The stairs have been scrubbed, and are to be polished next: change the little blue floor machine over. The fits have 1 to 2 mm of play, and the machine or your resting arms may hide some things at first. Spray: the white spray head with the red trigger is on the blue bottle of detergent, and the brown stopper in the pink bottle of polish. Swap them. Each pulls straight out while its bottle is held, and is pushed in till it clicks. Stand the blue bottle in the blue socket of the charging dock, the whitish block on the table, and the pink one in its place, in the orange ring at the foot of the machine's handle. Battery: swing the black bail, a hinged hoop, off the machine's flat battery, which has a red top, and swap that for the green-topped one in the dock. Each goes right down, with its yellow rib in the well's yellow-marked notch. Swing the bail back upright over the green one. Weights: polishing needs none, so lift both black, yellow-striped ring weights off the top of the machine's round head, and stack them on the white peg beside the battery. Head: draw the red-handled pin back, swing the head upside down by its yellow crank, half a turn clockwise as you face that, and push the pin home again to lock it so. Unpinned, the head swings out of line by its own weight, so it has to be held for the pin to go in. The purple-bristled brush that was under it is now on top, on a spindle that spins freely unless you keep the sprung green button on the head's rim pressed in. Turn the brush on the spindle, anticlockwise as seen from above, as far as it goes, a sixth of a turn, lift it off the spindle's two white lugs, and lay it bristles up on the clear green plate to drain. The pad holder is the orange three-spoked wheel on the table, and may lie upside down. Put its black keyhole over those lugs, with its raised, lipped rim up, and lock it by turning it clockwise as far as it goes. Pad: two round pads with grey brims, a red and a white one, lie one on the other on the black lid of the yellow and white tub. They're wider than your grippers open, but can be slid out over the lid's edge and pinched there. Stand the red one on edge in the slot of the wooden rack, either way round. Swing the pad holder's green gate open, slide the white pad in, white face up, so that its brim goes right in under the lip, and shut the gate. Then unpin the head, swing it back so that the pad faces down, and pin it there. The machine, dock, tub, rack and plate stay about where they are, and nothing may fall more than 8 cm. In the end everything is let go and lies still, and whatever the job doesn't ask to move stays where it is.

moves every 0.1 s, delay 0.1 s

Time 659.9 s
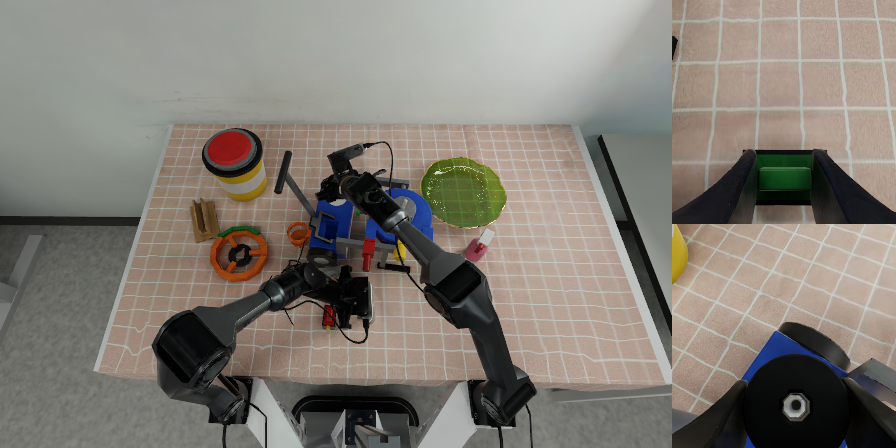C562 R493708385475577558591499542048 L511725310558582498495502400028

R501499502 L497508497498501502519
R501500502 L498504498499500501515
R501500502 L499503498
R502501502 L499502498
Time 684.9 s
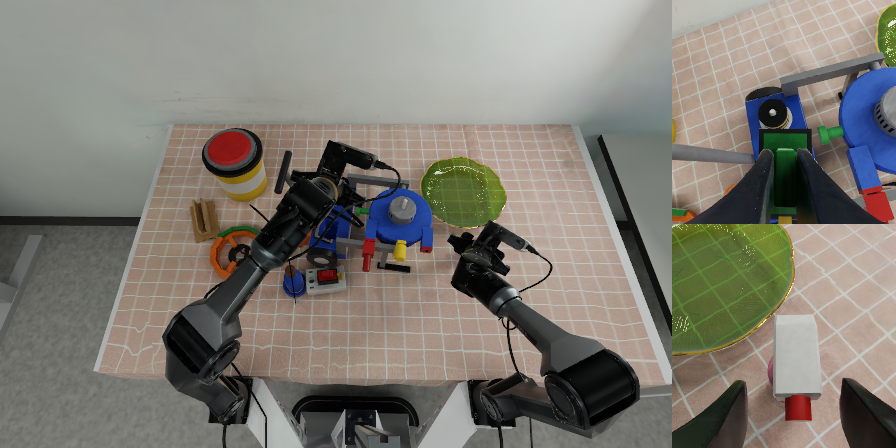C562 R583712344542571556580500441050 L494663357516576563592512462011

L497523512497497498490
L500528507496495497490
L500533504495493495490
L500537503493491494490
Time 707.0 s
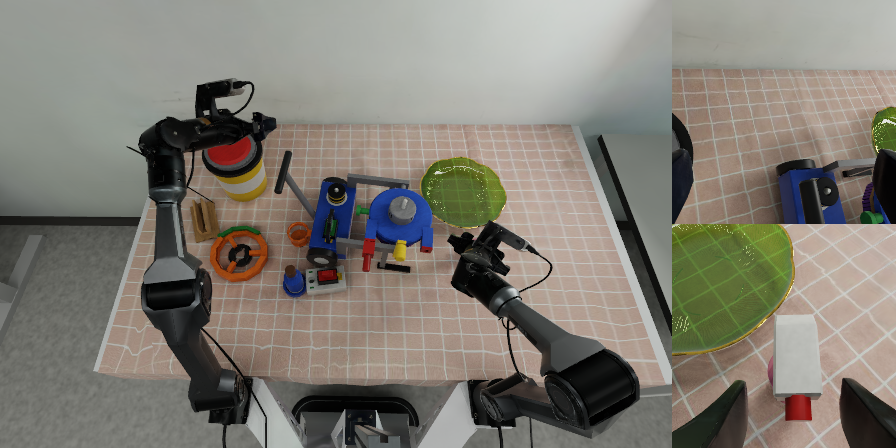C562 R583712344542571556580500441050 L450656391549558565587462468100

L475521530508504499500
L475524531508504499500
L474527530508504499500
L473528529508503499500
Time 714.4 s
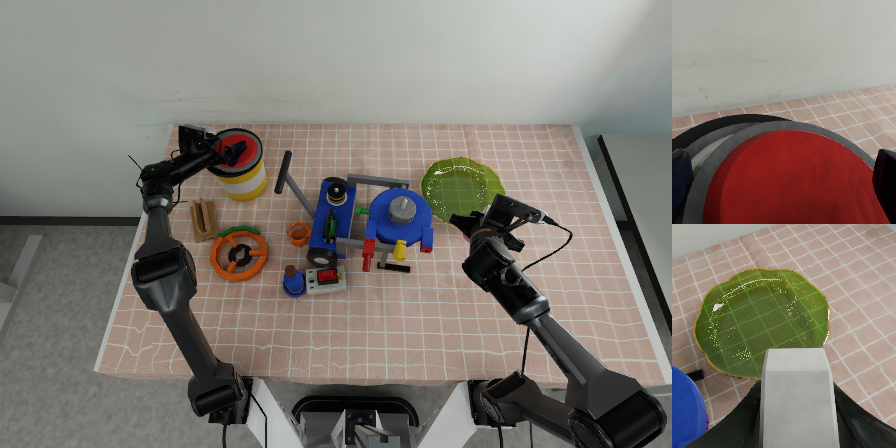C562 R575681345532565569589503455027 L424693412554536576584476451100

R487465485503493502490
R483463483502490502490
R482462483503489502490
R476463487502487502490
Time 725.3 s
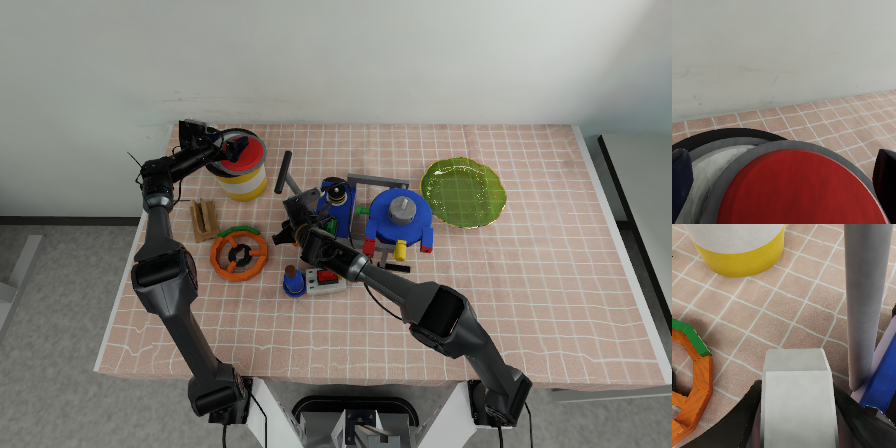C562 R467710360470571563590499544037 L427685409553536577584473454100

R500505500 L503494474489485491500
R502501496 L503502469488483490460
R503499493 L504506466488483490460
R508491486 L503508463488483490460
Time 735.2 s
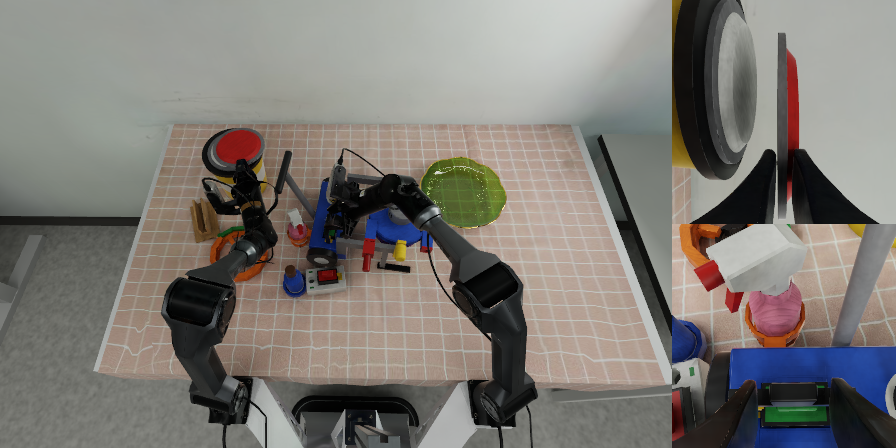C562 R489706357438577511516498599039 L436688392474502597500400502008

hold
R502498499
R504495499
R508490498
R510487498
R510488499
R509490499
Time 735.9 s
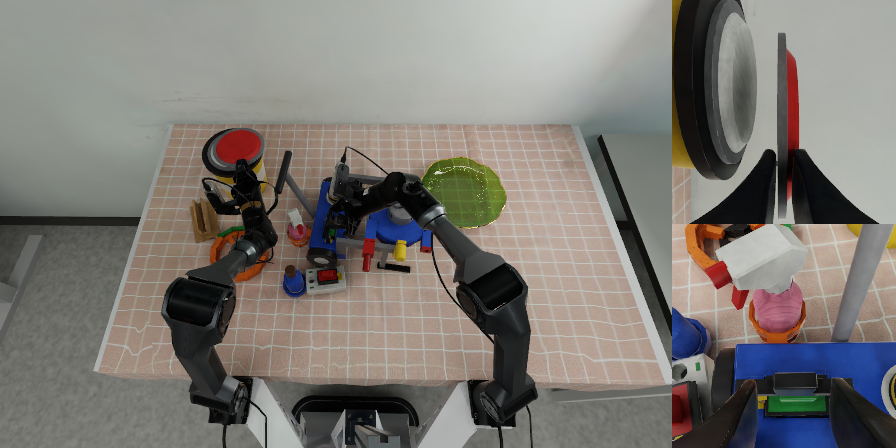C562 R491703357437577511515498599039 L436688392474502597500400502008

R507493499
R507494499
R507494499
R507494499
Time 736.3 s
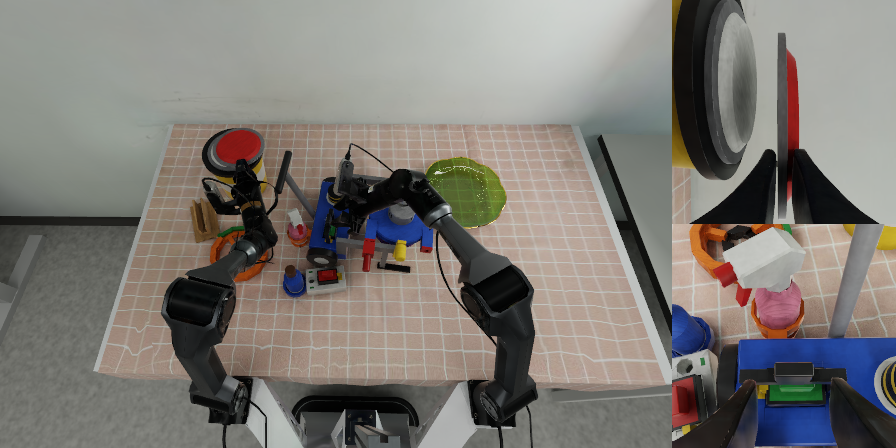C562 R494700356437577511515498599039 L436688392474502597500400502008

R506494500
R504496500
R503498500
R501498500
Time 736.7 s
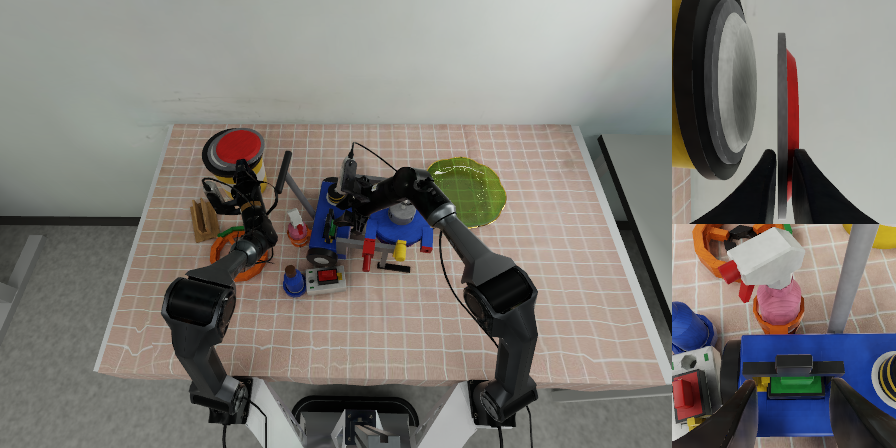C562 R495699356437577511515499599039 L436688392474502597500400502008

R501499501
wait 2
R504495496499501500507 L498497495499500502494
R507489492499501500507 L496495491498500504494
R513482483500501501500 L492491482496500509494
R516476476500502502500 L488489474494500512494
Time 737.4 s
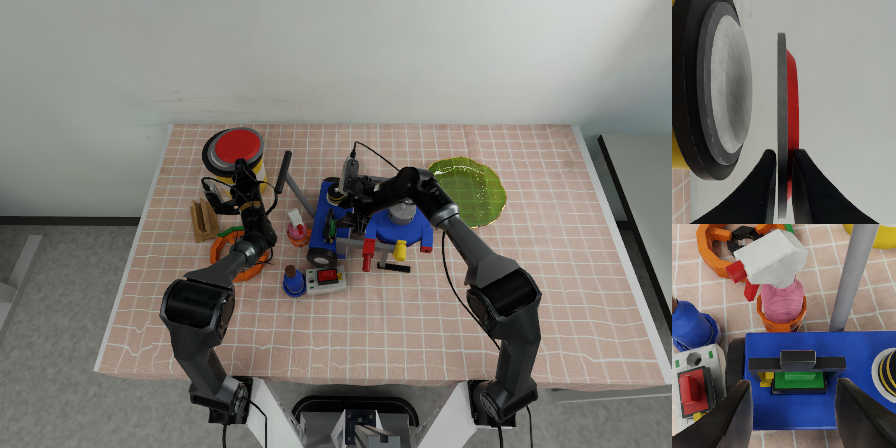C562 R497696354437577511516499599045 L436686390474501597504400502008

R516477475500502503500 L487491473493500513494
R509474473500503506500 L487492470492501515494
R502472471501504509500 L487493467491501517494
R497477477501504508500 L490496472492502515494
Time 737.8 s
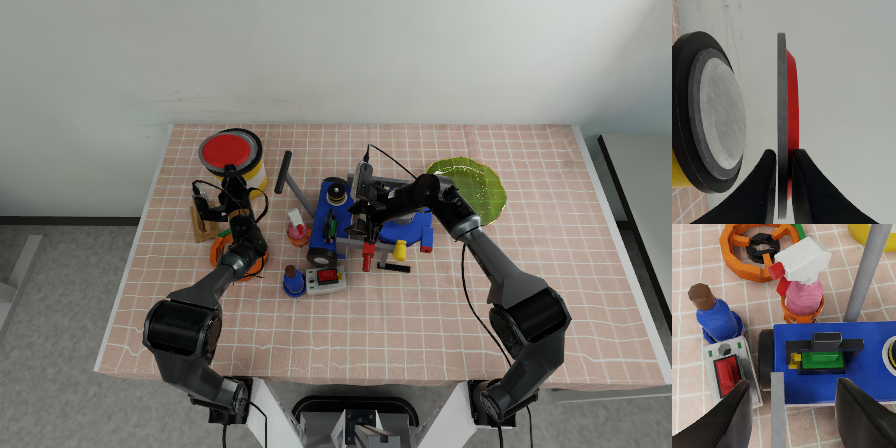C562 R502689345436575513518498598045 L431682382473502596517402507008

R486475481503506511500 L491498475492502515494
R476473481504507514500 L491500476491502516494
R475475483503506514500 L492502479491502515494
R475472482503507516500 L491504481491502516494
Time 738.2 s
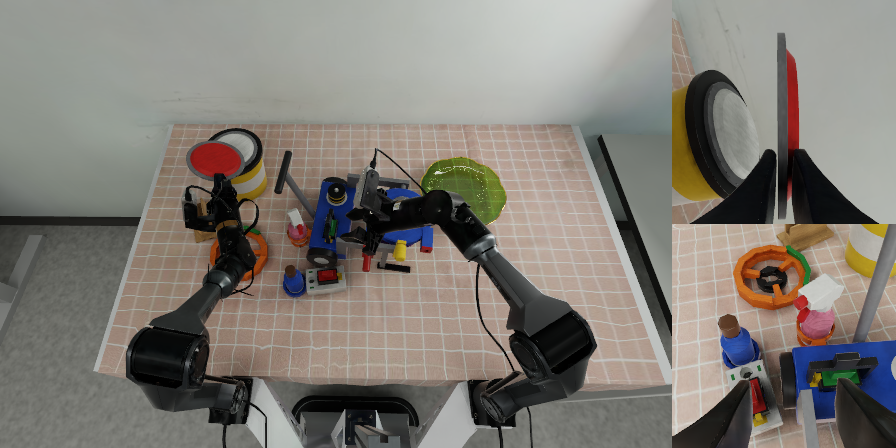C562 R498680338429567519523497597045 L427679373473504596533407513008

R475471481502509517500 L491506483491503517494
R480475485502508515500 L492507486492503515494
R482472482501509517500 L492508487491503516494
R484470479500511519500 L490509487489503518494
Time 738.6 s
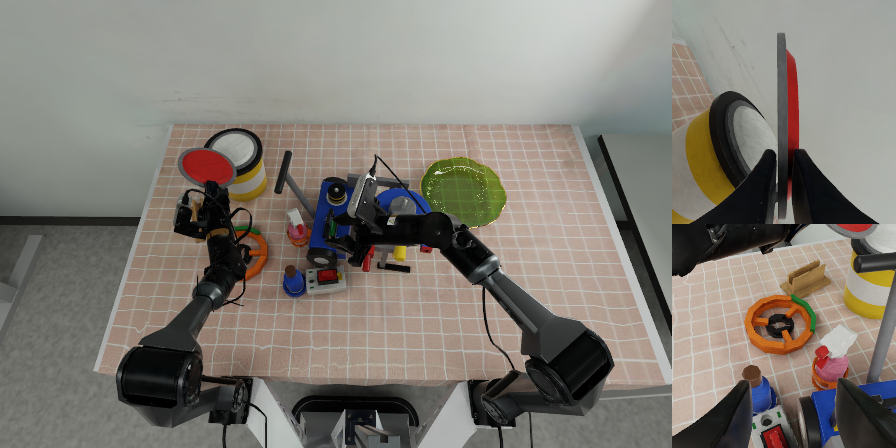C562 R491672331421555527531498595045 L423680368474507596549415519008

R489477486500509515500 L493508490491502514494
R493476485499510515500 L493510489491502515494
R497475483497511517500 L491511487490502517494
R502474480496514519500 L488513484488503520494
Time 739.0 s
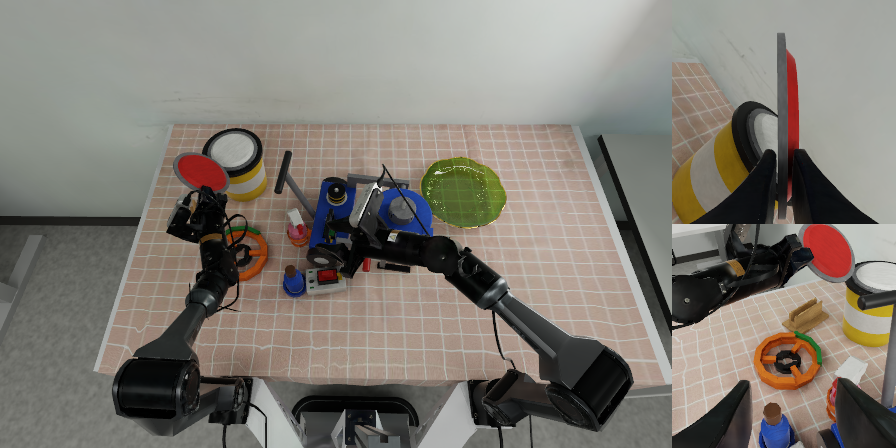C562 R487664325416541535540503592045 L420681365474510596563426525008

R506475479495515520500 L488513484487503522494
R513480482494516520500 L489515484486503522494
R519484484492516519500 L489516485486503522494
R526490487492517518500 L487519489486503521494
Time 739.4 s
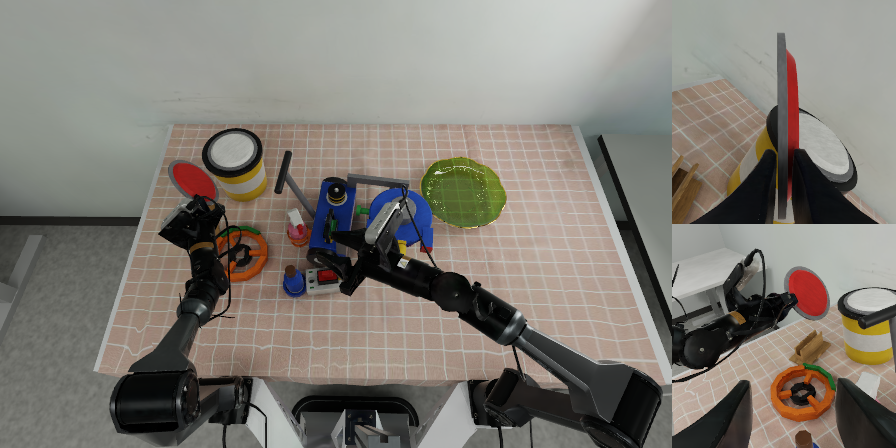C562 R489656317415525546551518584045 L415684360473515595579447531008

R530495489491517516500 L486521493486503521494
R535502492490518515500 L485525499486503521494
R539507494489518515500 L484530505485503521494
R541513496489518512500 L483536508485503519494
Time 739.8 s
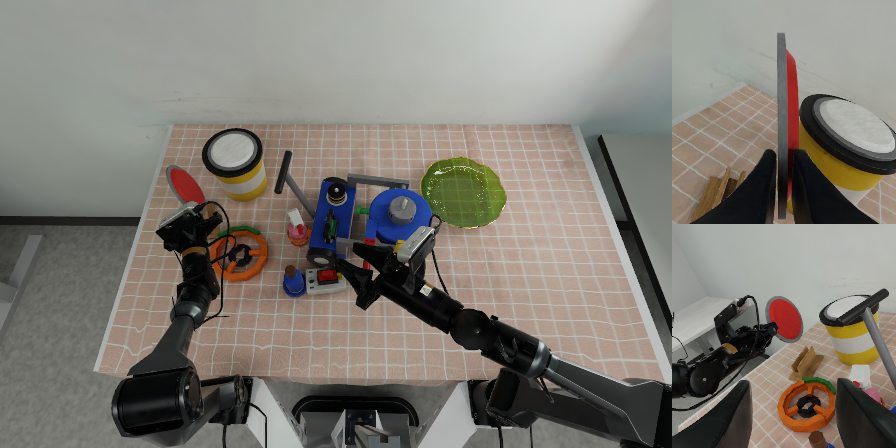C562 R499654312421515560561536571045 L409689359471520594590471534008

R541517498489517510500 L483535510487504518494
R533515500491513507500 L486526509491503514494
R532518501491513506500 L490519508493503510494
R533521500491513505500 L492514506495503508494
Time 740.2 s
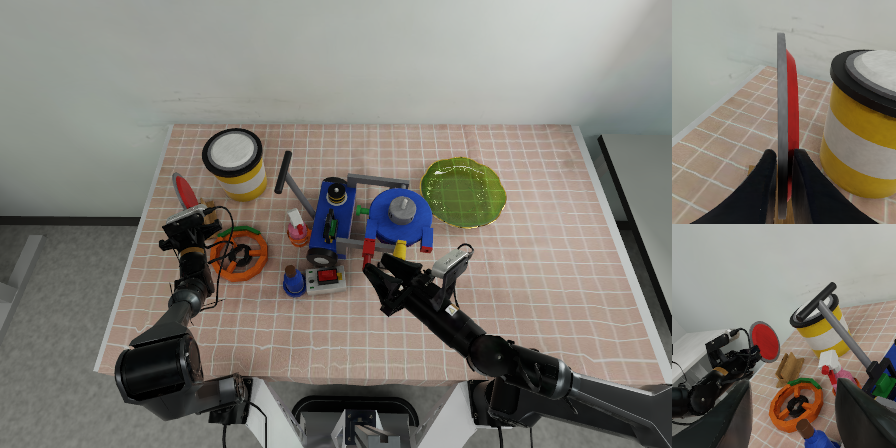C562 R512659311431513571566550555045 L404699361470528591594493533008

R535523500491513504500 L493513505496502507494
R536526502491513503500 L496509504497502504494
R536528503491513503500 L498505502498501502494
R534528503492513502500 L499502501
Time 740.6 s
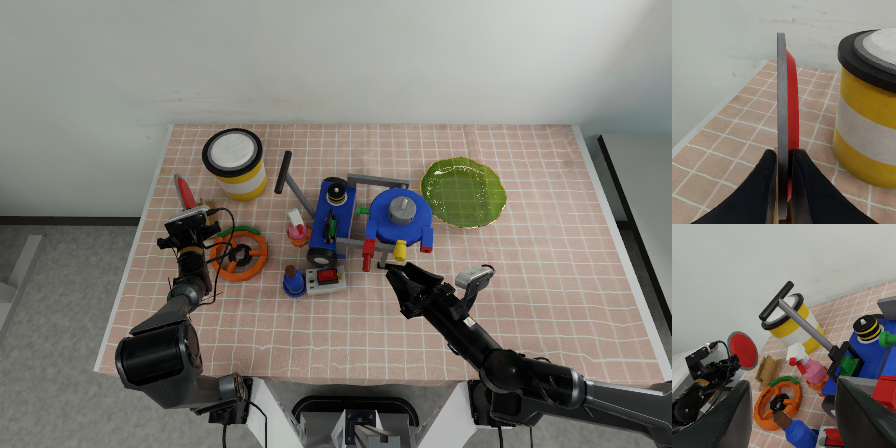C562 R523666310440517578570559541045 L401702362470529591595501531007

R530531506490513503500 L500503500
R527534509488514503500 L500503500
R516535514485514505500 L500503500
R507533517484514505500 L500503500
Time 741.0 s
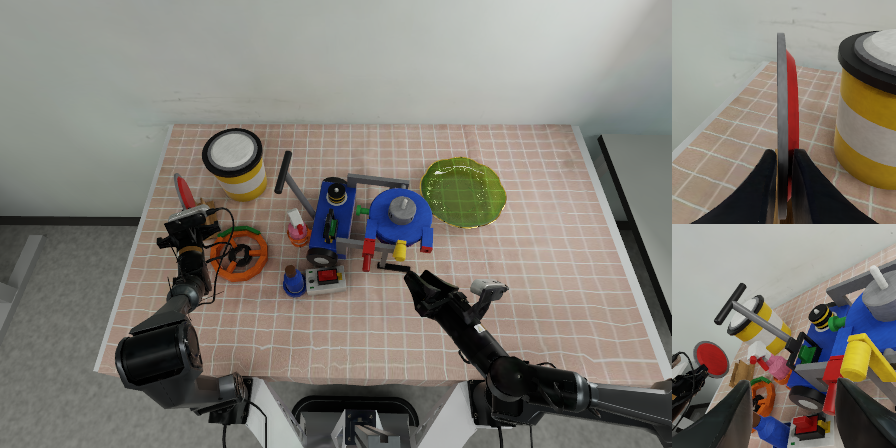C562 R533675312450524583571566523045 L401702363470529591595501531007

R502521513489509504500 L500503500
R495520512490506503500 L500502500
R491518512491504503500
R490517513491504503500
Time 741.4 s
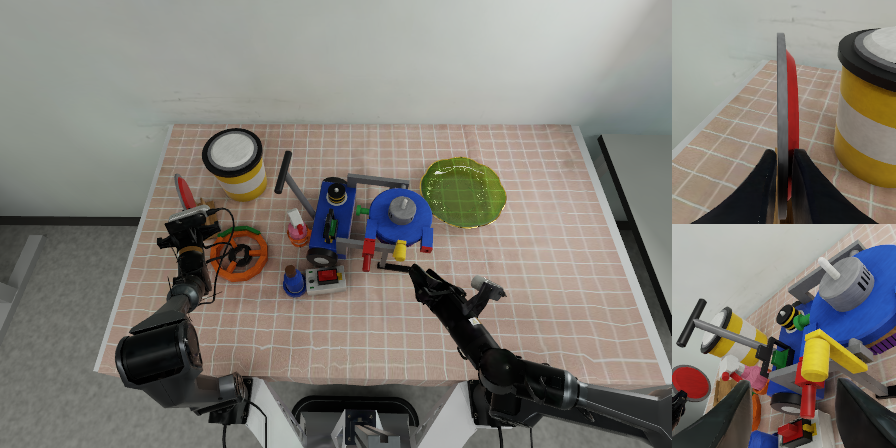C562 R535682317459533585569573505045 L401703363470529591595501531007

R490512511493503503500
R491509510494502503500
R493507508496502502500
R494507508496502501500
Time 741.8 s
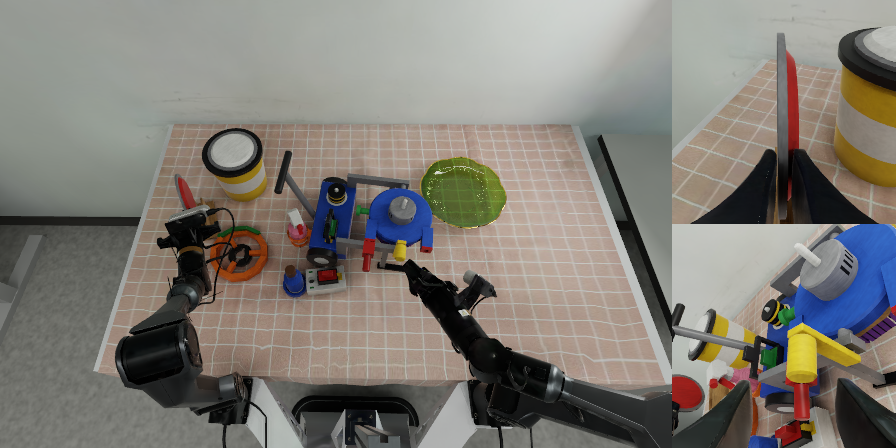C562 R534687320461538584565576495045 L401703363470530591595501531007

R494506507497502501500
R494506507497501501500
R495506507497501501500
R495504505
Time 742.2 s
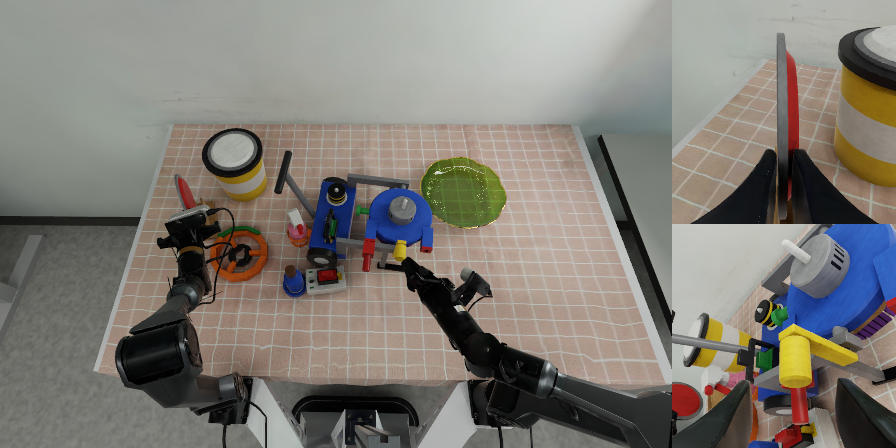C562 R533689322463541583563577490045 L401703363470530591595501531007

R495502503
R496501502
R496500502
R496500502
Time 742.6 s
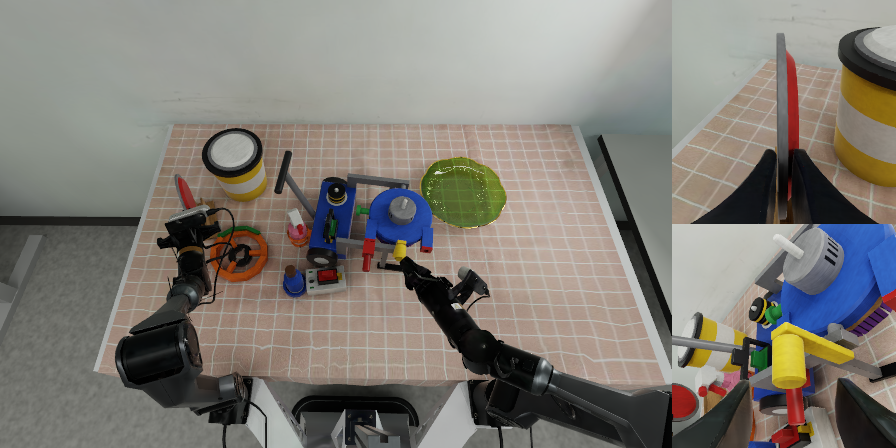C562 R533691323463543583563577488045 L401703363470530591595501531007

R496500502
R497500501
R498500501
hold
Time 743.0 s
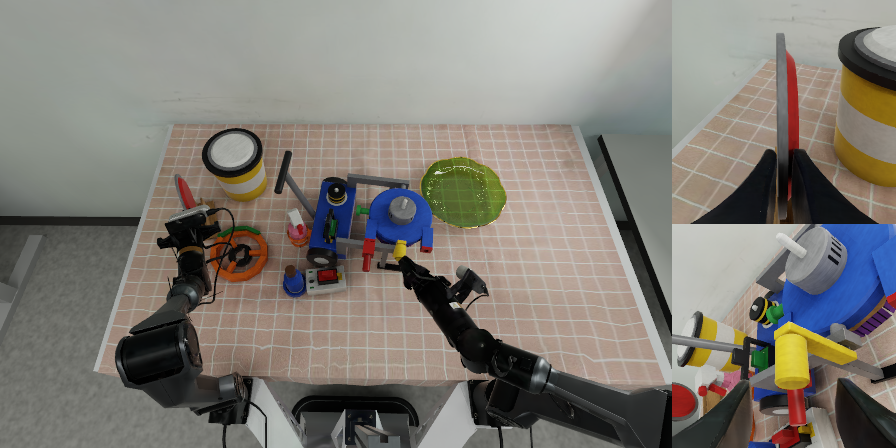C562 R532690323463543583563577489045 L401703363470530591595501531007

hold
hold
hold
L499502501501501500494
L500504502501502499494
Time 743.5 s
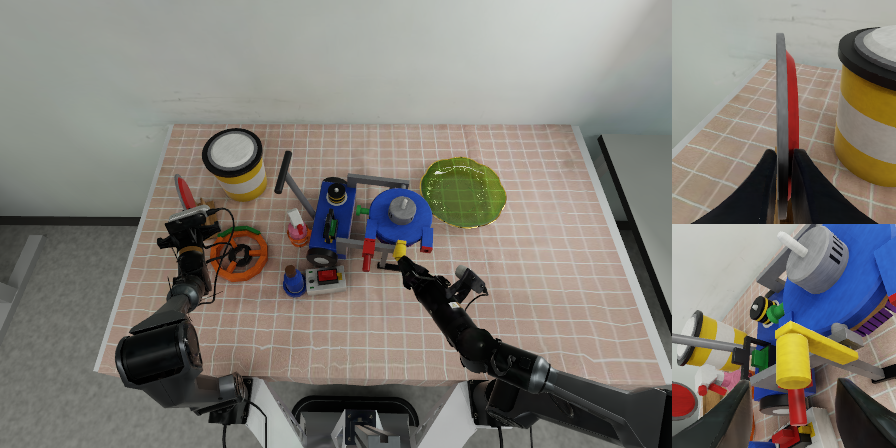C562 R532690324463543583564576489045 L401703363470530591595501531007

L500507503501503499494
L501509504502505498494
L502511503502504499494
L503513501502503499494
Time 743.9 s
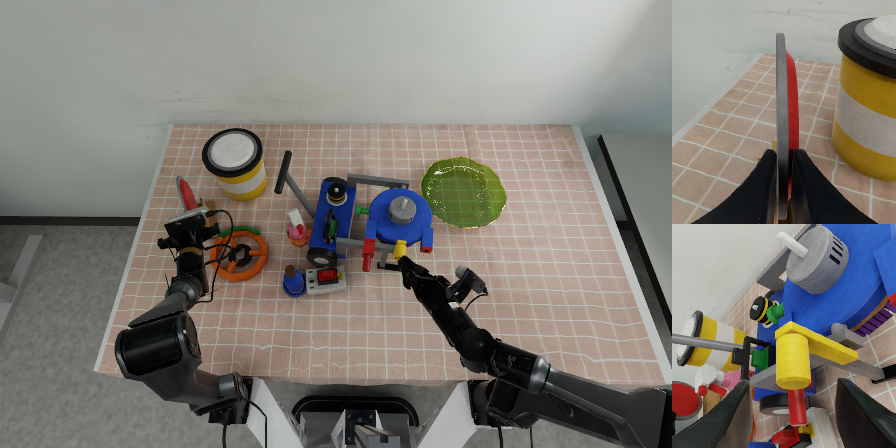C562 R532690324463543583564576489045 L401706364474531592596500527007

L501517499
L499521497
L499522497
L500521497
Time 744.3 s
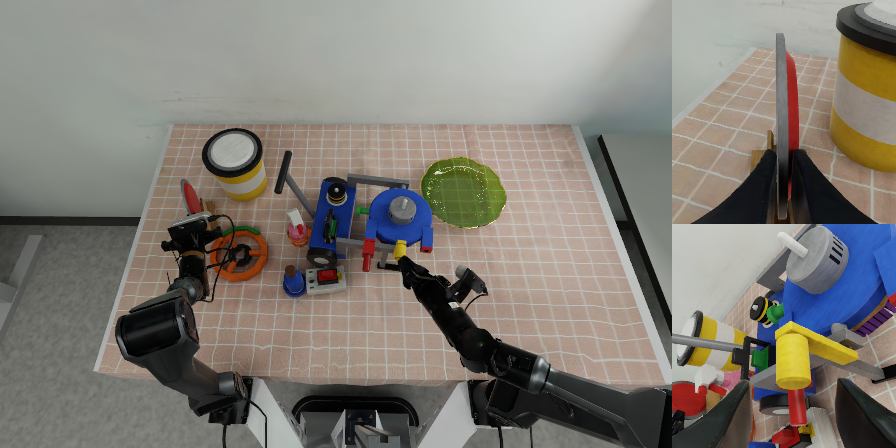C562 R532690324463543583564576489045 L401712364476530592597499526007

L501516498
L501511497
L501506497
L501503497
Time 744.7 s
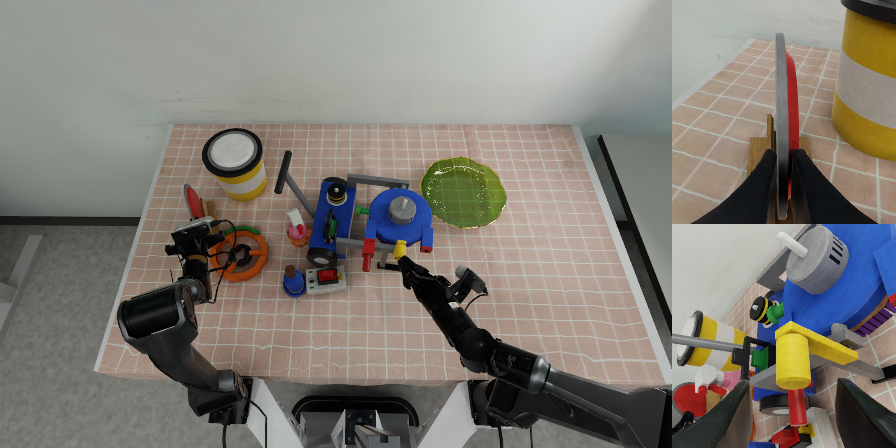C562 R532690324463543583564576489045 L401717364476530592597498526007

L501502497
L501502497
L501502497499500501524
L501501498499499501524
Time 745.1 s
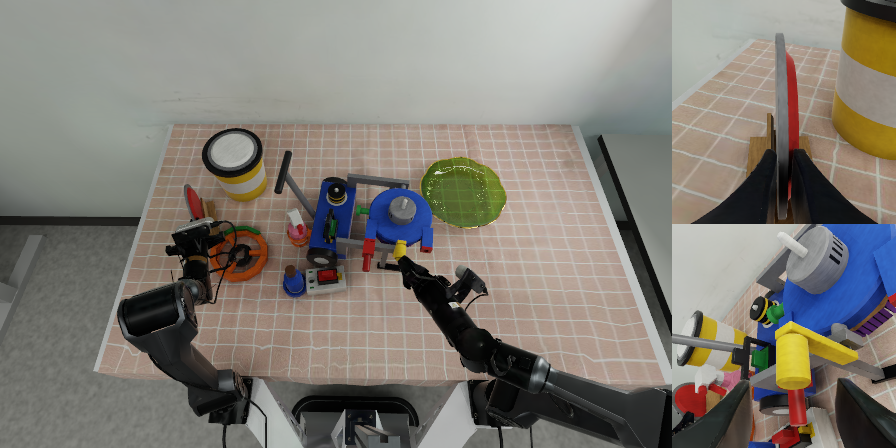C562 R532690324463543583564576489045 L401718364476529593597498525010

L501501498500499501516
hold
hold
hold
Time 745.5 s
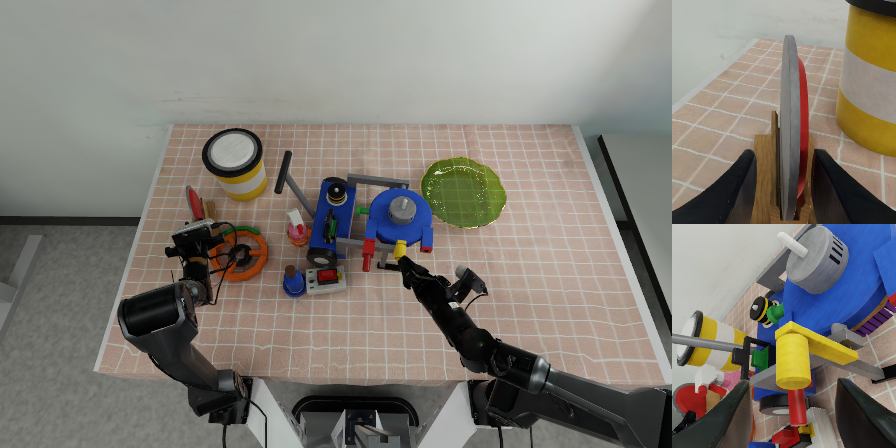C562 R532690324463543583564576489045 L400718363475529592596499526029

hold
hold
hold
L501499497
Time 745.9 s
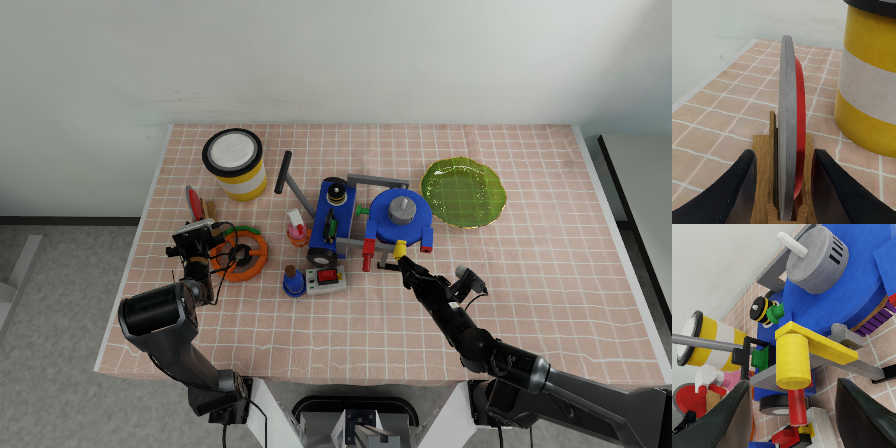C562 R532690324463543583564576489045 L401718363475529592596499526029

L502498493
L504494484
L506489477
L498483475499496503500
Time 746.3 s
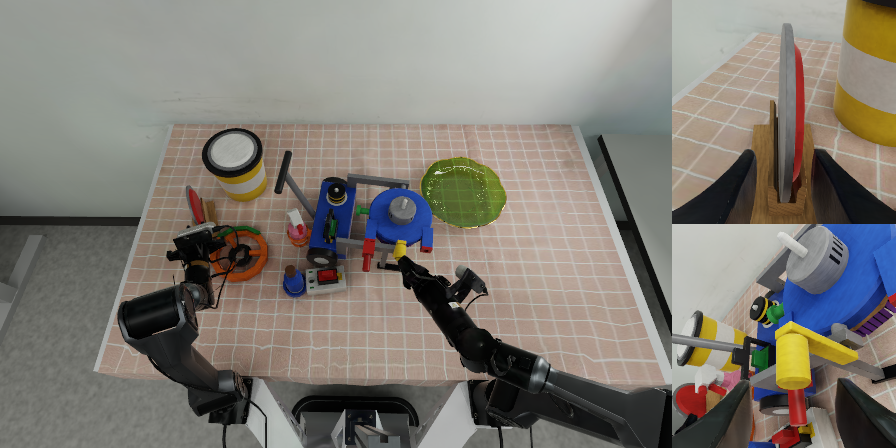C562 R532690324463543583564576489045 L402718360475531592596499527029

L490480477497493506500
L477477477493488508500
L469476476489484508500
L475475474487485504540
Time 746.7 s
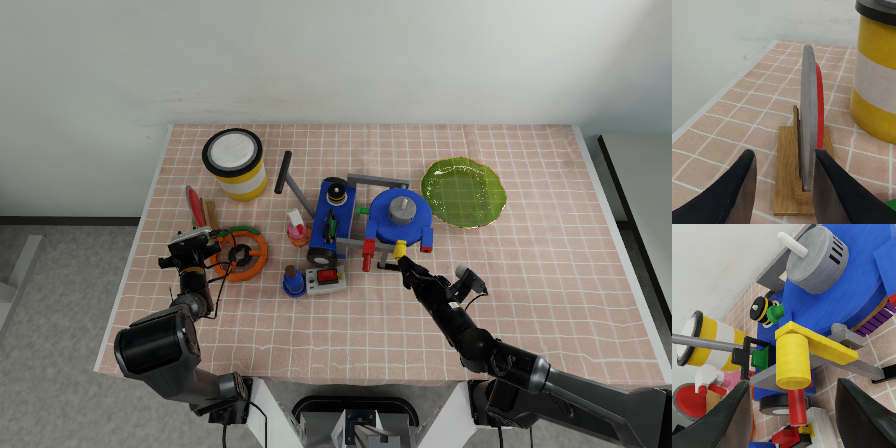C562 R532690324463543583564576489045 L398711352465532588594507534029

L483473475487488500540
L499473487489496494540
L511475499491502489537
L518477516493508486524
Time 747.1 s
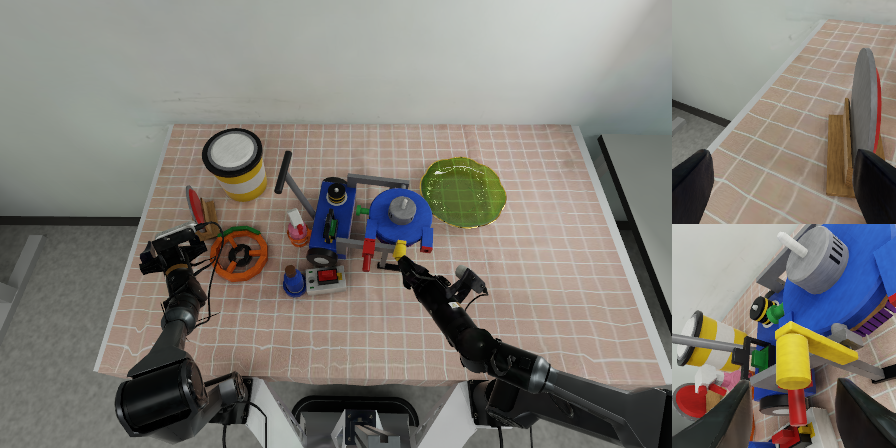C562 R532690324463543583564576489045 L393703345455543578589513544085

L520478528494511486508
L516482527496510488500
L511486530496510490500
L508490534495511489500
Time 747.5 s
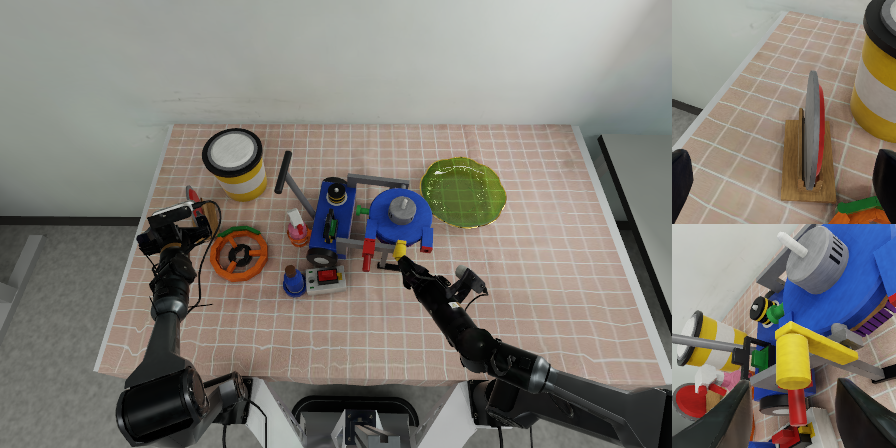C562 R532690324463543583564576489045 L399696353470553579594502534100

L507490538495512489500
L508487540497514489500
L509486540498514489500
L509487535498514491500
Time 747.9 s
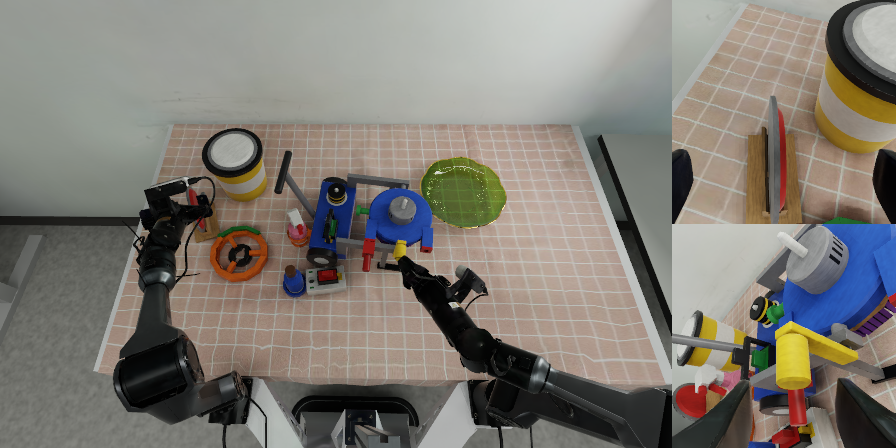C562 R532690324463543583564576489045 L402693368489560579598491520100

L509487535499514491500
L509486536499514492500
L508486534500513493500
L508487535501513494500
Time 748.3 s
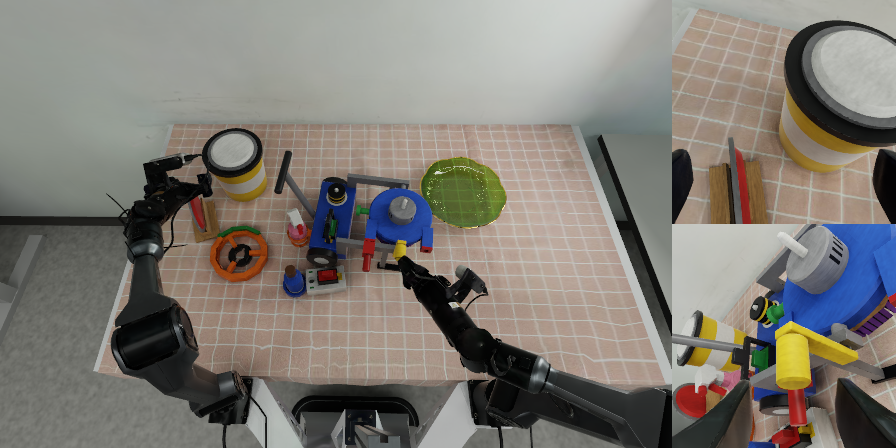C562 R532690324463543583564576489045 L405690379504562579598484507100

L508488537503513495500
L508488538504514496500
L510490539504514496500
L512491539505515496500
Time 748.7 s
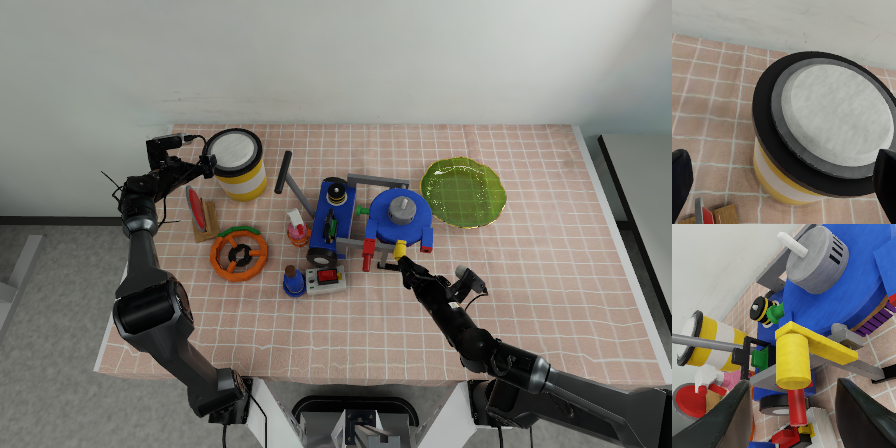C562 R532690324463543583564576489045 L407687392518559579597478493100

L512492537505514497500
L516495536506516497500
L520496536507518497500
L519497528506516498500
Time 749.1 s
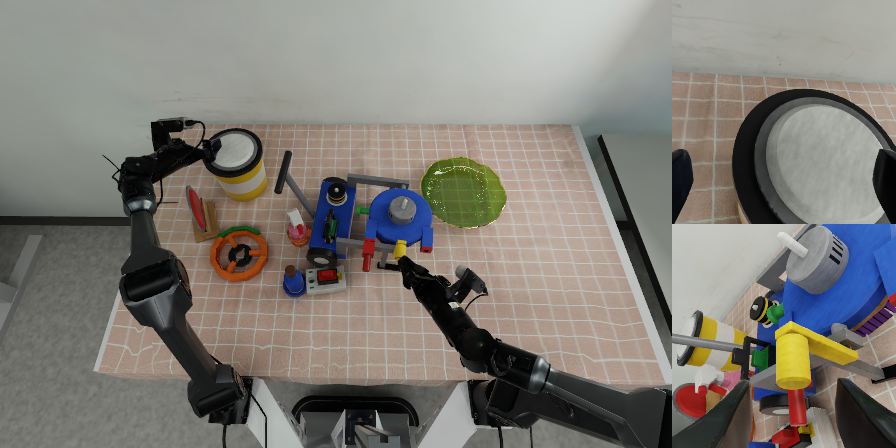C562 R532690324463543583564576489045 L409687406532553578595476478100

L521500523506516498500
L520501519507515499500
L519501516507515499500
L516505509505511499500
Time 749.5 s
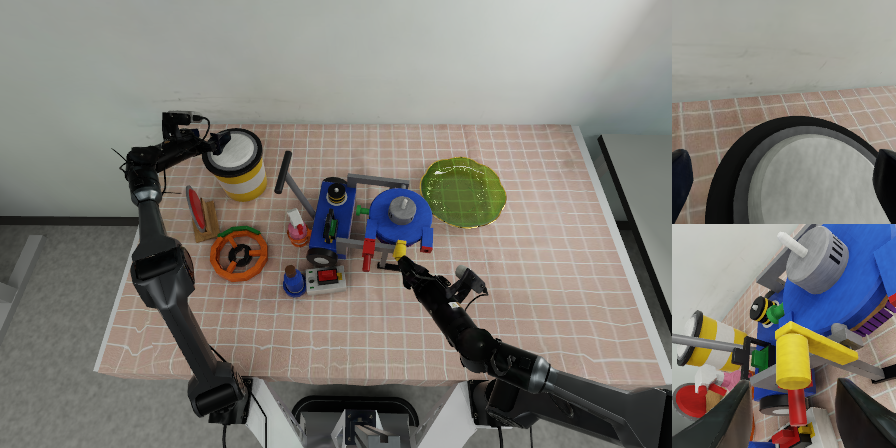C562 R532690324463543583564576489045 L414689415545547576590476462100

L512506504503508499500
L510505501502506500500
L508503500502505500500
L507500500502504500500
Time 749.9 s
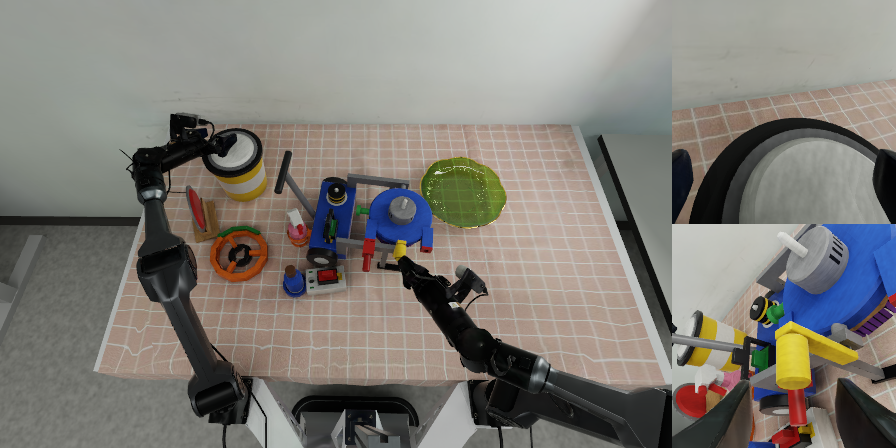C562 R532690324463543583564576489045 L417694418550545574587477456100

L506500499502503499500
L505502498501503499500
L504505498
L504504498
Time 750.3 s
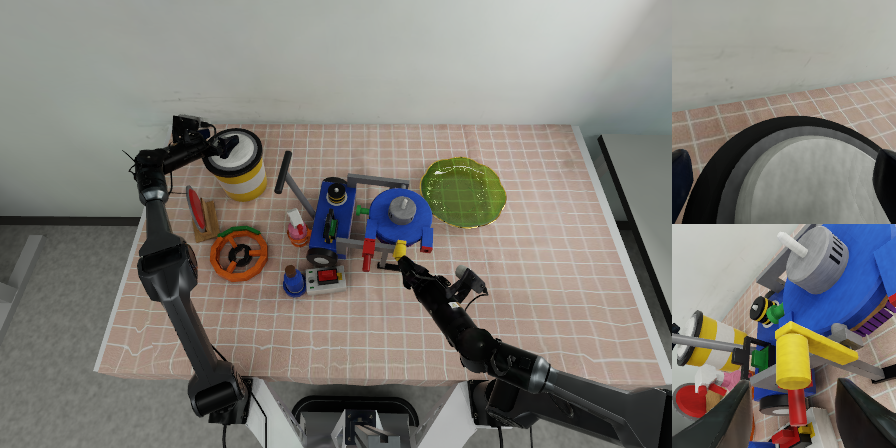C562 R532690324463543583564576489045 L418695418551544574586477454100

L503502498
L503500498
L503498498
L502497498
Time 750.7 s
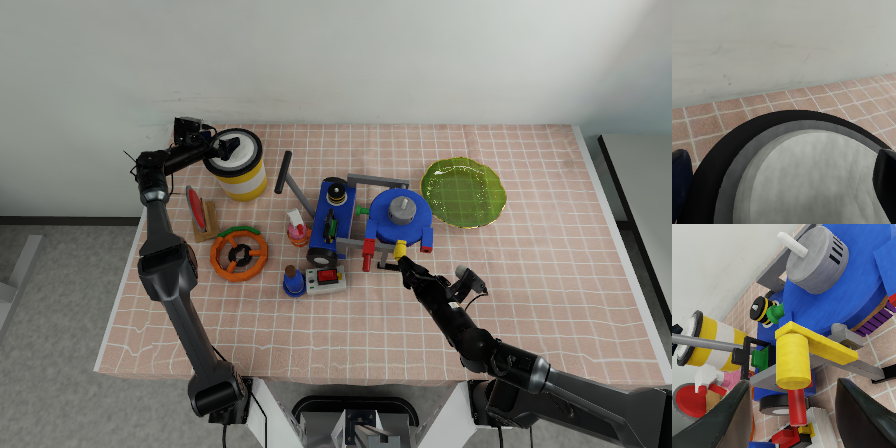C562 R532690324463543583564576489045 L418697418552544573585477453100

L502496499
L502496499
L502496499
L502496499
L501496499
L501497499
L501497499
L500498500
L500498500
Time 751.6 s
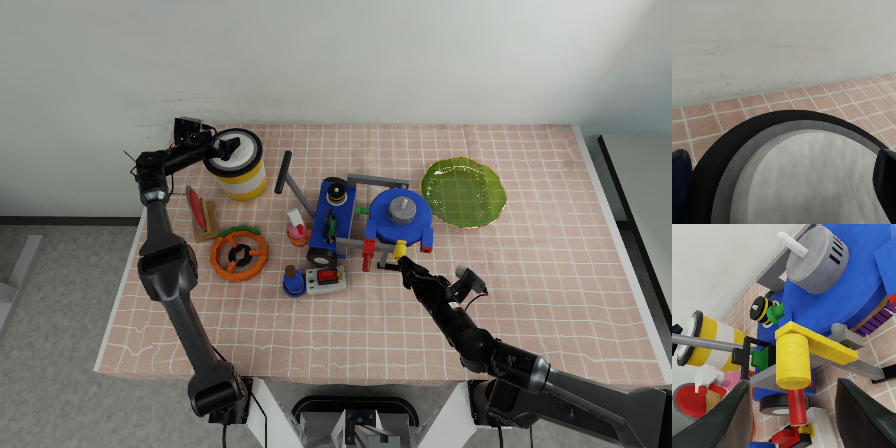C562 R532690324463543583564576489045 L418696418553544573585477453100

hold
hold
hold
L502501498
L505502497
